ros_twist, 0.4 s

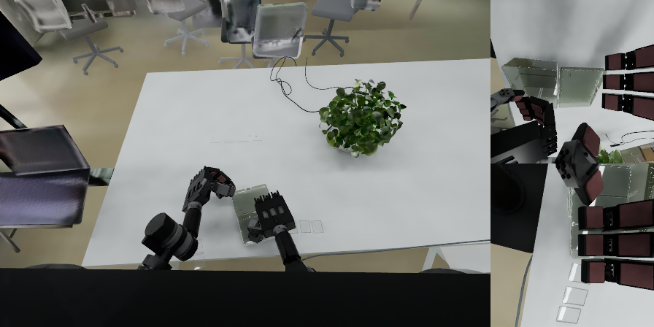R 423 -52 42, 16 73 -66, 68 -57 -46, 8, tips -18 94 159, -33 95 126, -37 117 105, -35 139 83. L 539 77 139, 61 -78 12, -45 -22 86, 59, tips -23 -98 157, -24 -155 168, -28 -181 147, -27 -199 118. Base. Camera 110 -2 933, 57 3 -82, 2 -100 -2

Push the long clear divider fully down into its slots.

right_twist: {linear: {x: 0.000, y: 0.000, z: -0.010}, angular: {x: 0.00, y: 0.00, z: 0.00}}
right_gripper: {position: 0.007}
right_thumb: {thumb_x: 0.000, thumb_y: 0.000, thumb_z: 0.000}
right_index: {index_x: 0.000, index_y: 0.000, index_z: 0.000}
right_middle: {middle_x: 0.000, middle_y: 0.000, middle_z: 0.000}
right_ring: {ring_x: 0.000, ring_y: 0.000, ring_z: 0.000}
left_twist: {linear: {x: 0.000, y: 0.000, z: 0.000}, angular: {x: 0.00, y: 0.00, z: 0.00}}
left_gripper: {position: 0.059}
left_thumb: {thumb_x: 0.000, thumb_y: 0.000, thumb_z: 0.000}
left_index: {index_x: 0.000, index_y: 0.000, index_z: 0.000}
left_middle: {middle_x: 0.000, middle_y: 0.000, middle_z: 0.000}
left_ring: {ring_x: 0.000, ring_y: 0.000, ring_z: 0.000}
cmd_vel: {linear: {x: 0.000, y: 0.000}, angular: {z: 0.000}}
